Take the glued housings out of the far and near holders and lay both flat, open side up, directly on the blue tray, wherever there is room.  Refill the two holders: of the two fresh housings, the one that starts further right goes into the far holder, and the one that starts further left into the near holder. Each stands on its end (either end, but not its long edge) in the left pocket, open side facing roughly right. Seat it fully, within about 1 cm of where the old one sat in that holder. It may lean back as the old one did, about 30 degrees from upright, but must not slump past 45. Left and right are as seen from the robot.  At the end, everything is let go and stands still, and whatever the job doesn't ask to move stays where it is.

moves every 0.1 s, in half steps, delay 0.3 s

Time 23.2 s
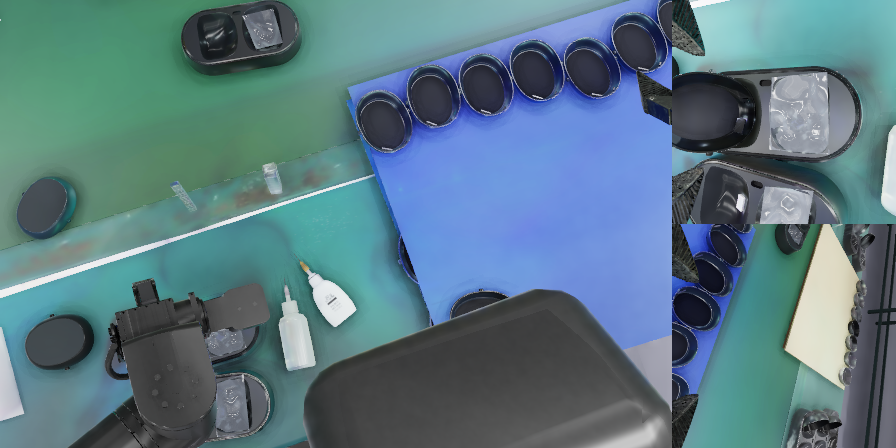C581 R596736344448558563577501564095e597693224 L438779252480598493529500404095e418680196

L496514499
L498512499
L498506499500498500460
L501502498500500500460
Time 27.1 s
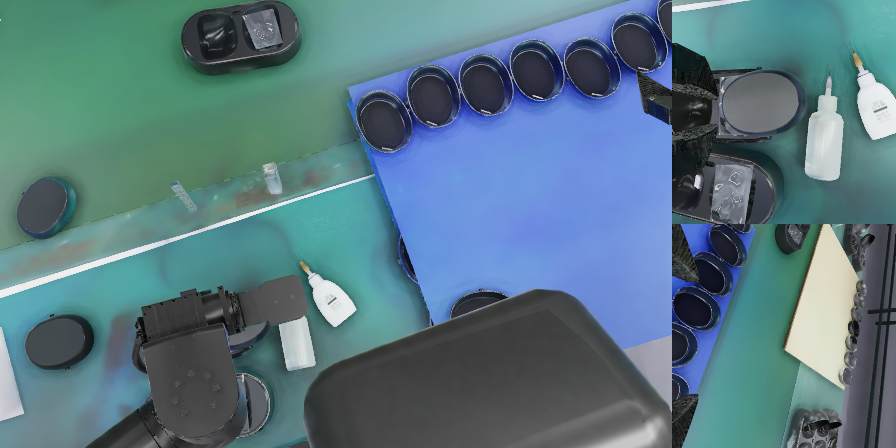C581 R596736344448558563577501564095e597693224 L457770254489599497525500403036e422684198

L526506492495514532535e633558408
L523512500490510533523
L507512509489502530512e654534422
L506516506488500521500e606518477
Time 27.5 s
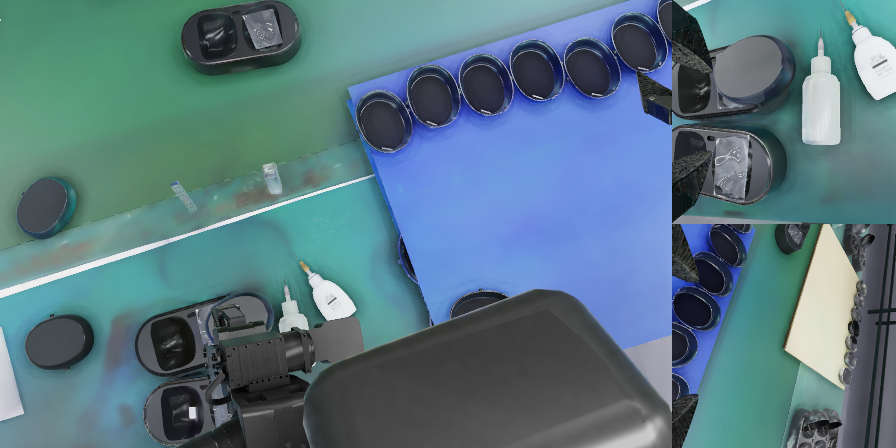C581 R596736344448558563577501564095e597693224 L464770249468595500513505401083e436691197

L501506526494502517500
L501502520497500509500
L499500521500500506500
L496500522499502508500e532502505
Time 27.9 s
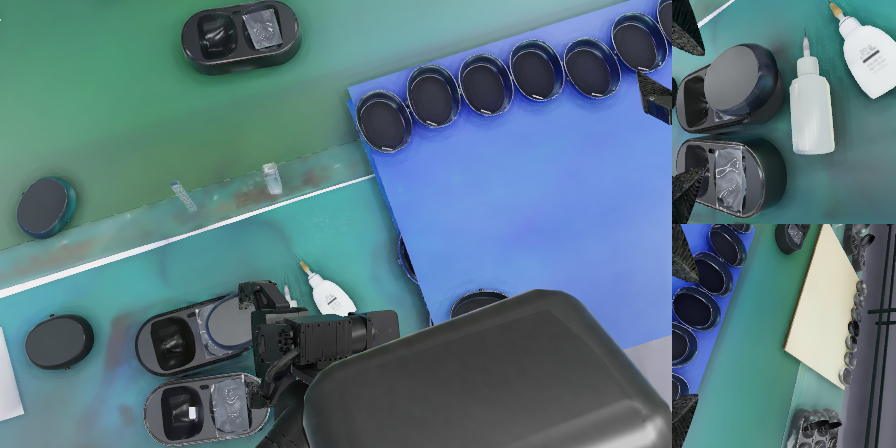C581 R596736344448558563577501564095e597693224 L465772253451587496509501400095e458697187

L499500521497502508500e537502503
L502502511
L500500513499500504500
L498498516501502504500
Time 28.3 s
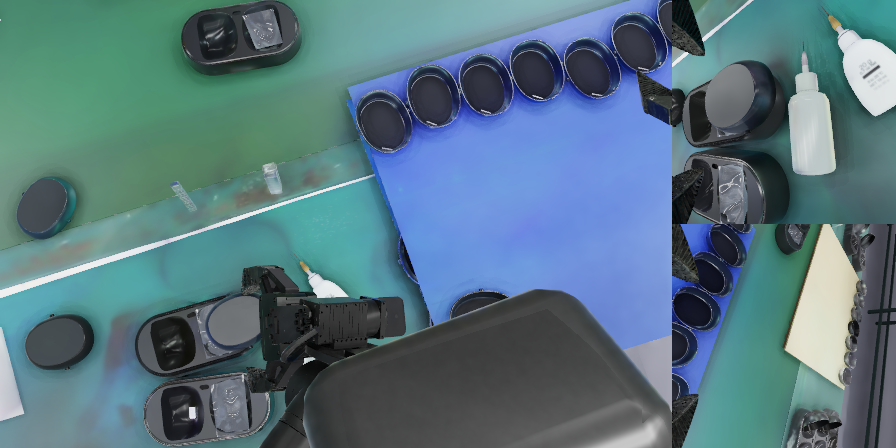C581 R596736344448558563577501564095e597693224 L465772257447584496508500400095e464698190

L498498516501502504500
L499500515501502504500e522500504
L502500511e523500500
hold
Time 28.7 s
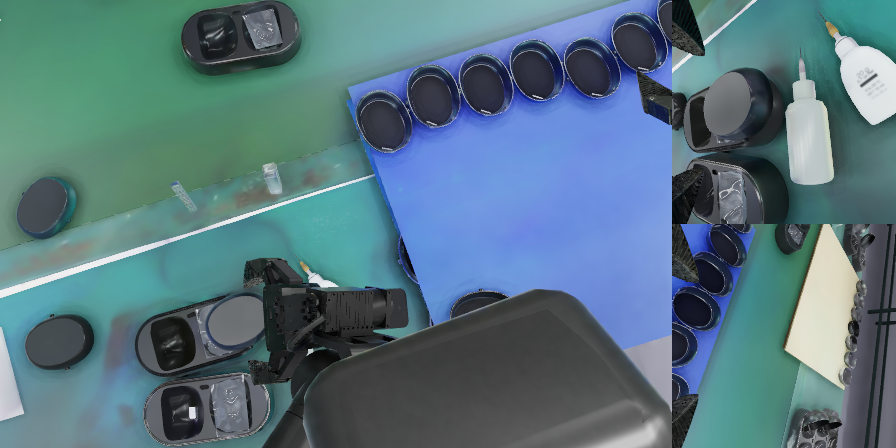C581 R596736344448558563577501564095e597693224 L465772259445583496508500400095e467698191

hold
hold
hold
L494516500499502502500
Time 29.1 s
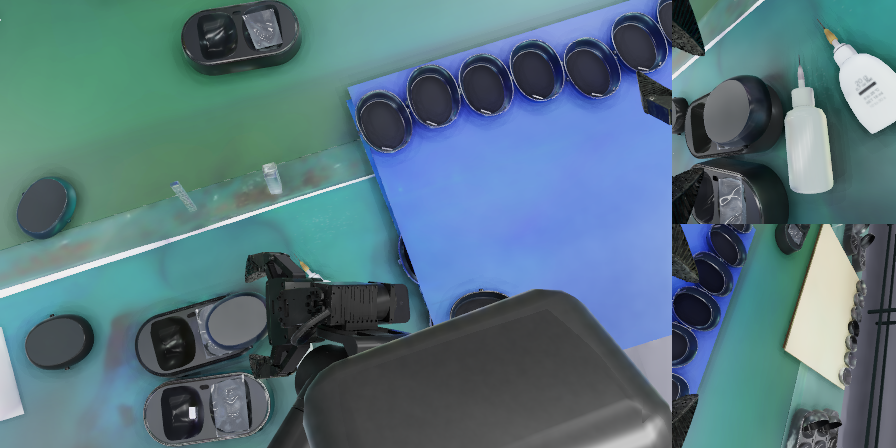C581 R596736344448558563577501564095e597693224 L465772261444583496507500400095e469698192

L487528500
L488524498499502502500
L491520501
L493520502
L493518502
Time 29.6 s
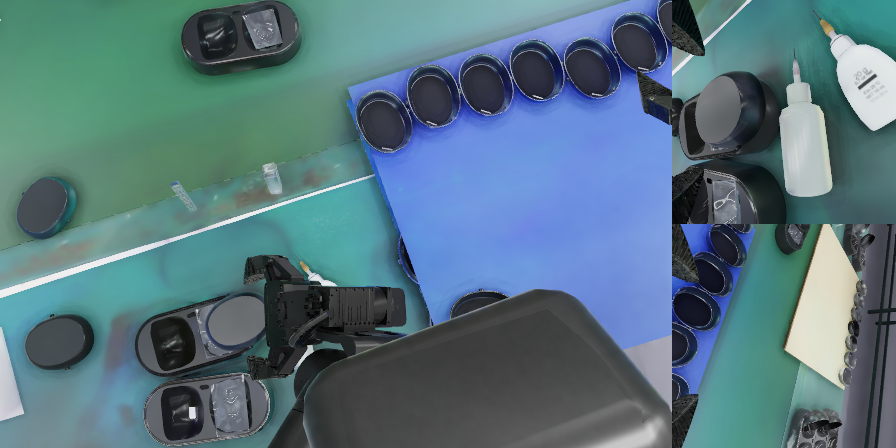C581 R596736344448558563577501564095e597693224 L464776261443582497506500400095e470698192

L495512502
L497512503
L497512503
L495510502
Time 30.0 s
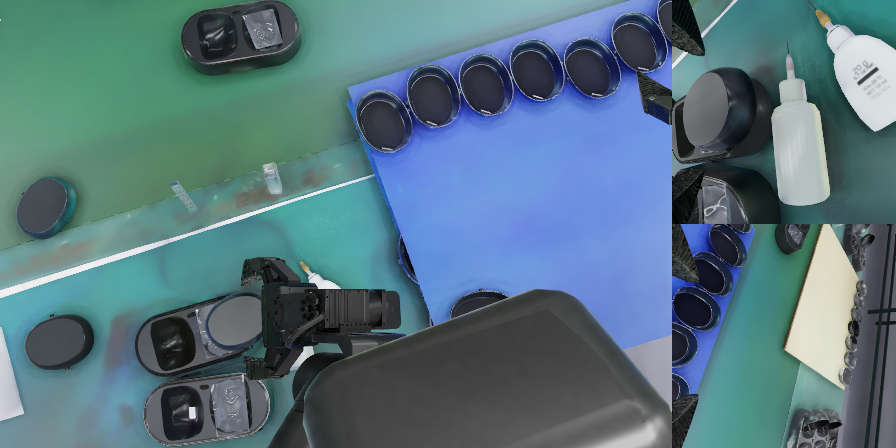C581 R596736344448558563577501564095e597693224 L463779260443582497505500400095e470698192

L495510502e488502515
L497506503e486502516
L496500505499500502460
L499500504500500500460
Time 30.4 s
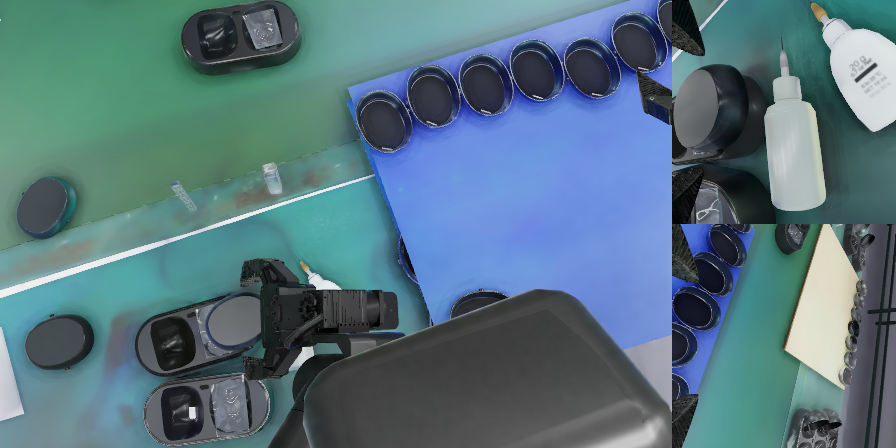C581 R596736344448558563577501564095e597693224 L462782260443582497506500400095e470698193

L499500502500500500460
L501498503502500501460
L501498503502500501460
L500500500500500500460
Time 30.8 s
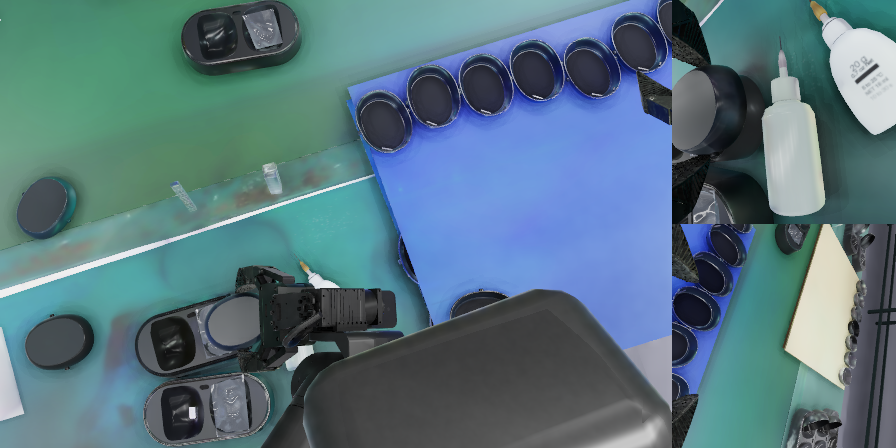C581 R596736344448558563577501564095e597693224 L462782260443582496506500400078e469698195

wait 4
L500478500
L500458500
L496454501505502487490
L491458497510502474490
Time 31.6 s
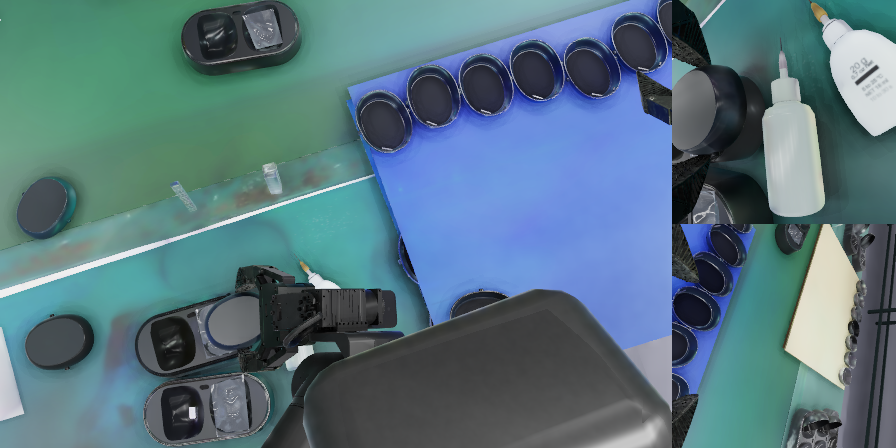C581 R596736344448558563577501564095e597693224 L462781260442582496506500400078e467698193

L483468494512500466490
L483480494515502465490
L479486493515502465490e440472438
L480490491512502466490e441468440
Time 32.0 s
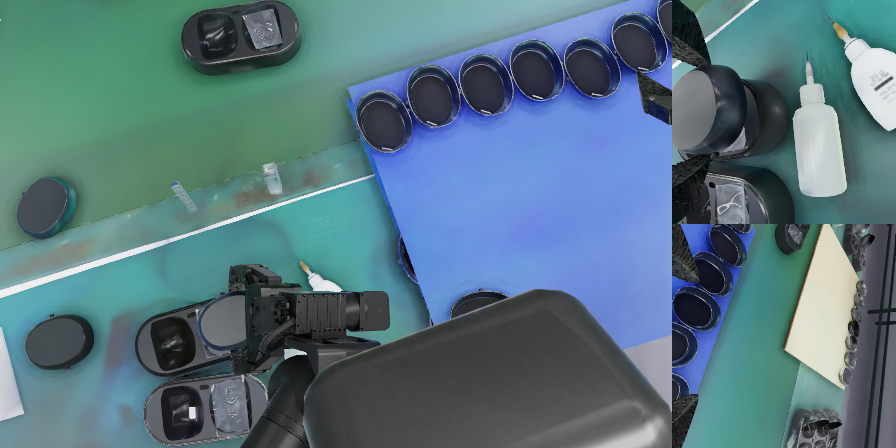C581 R596736344448558563577501564095e597693224 L461773260456590501505504400078e457696187

L476490491512500466490
L476492491512500466490
L475492493512500466490
L475492493512502466490
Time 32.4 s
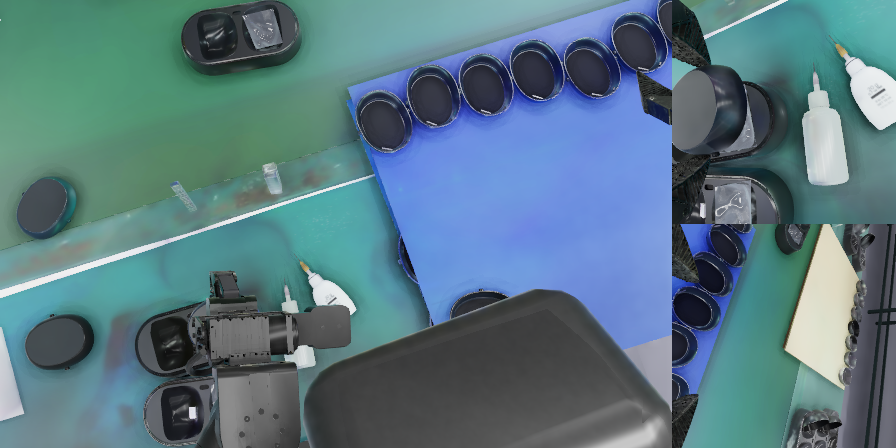C581 R596736344448558563577501564095e597693224 L458772259482598511506512401078e444690176

L471492492512502468490
L469492491512500468490
L471494492512500468490
L467498490512500468490
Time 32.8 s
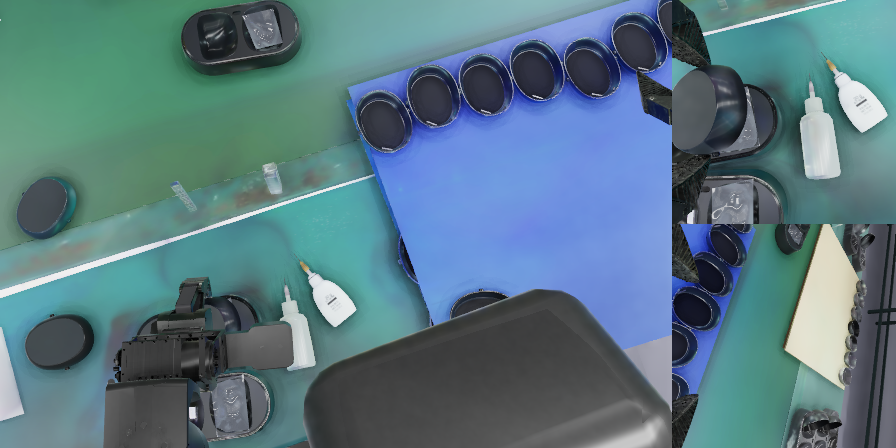C581 R596736344448558563577501564095e597693224 L456771259509598520508519402078e431680168

L468500488512500468490
L466500488509500469490
L469500487510502467490
L467500490512500468490
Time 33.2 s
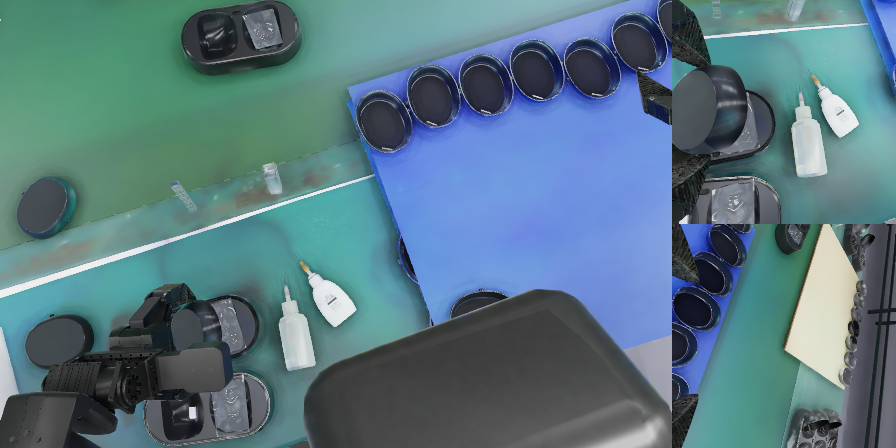C581 R596736344448558563577501564095e597693224 L453769258534590529513526404078e421671164

L472504494506498483490
L477504498505500485490
L487496500508502477490
L479502499506500479490
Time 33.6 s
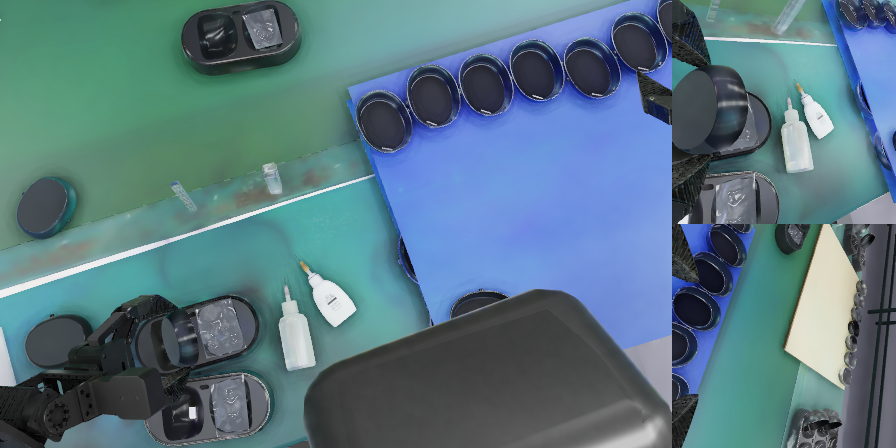C581 R596736344448558563577501564095e597693224 L449769256552579534518528406078e417668166

L483500500507500479490
L485500499507500479490
L484502498506500479490
L487502502503500486490
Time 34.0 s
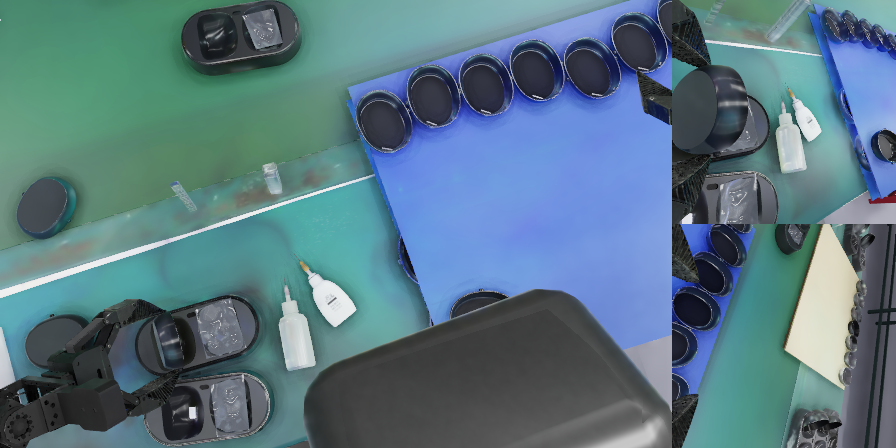C581 R596736344448558563577501564095e597693224 L447768256564567537521531407078e417671171

L492504505
hold
hold
hold
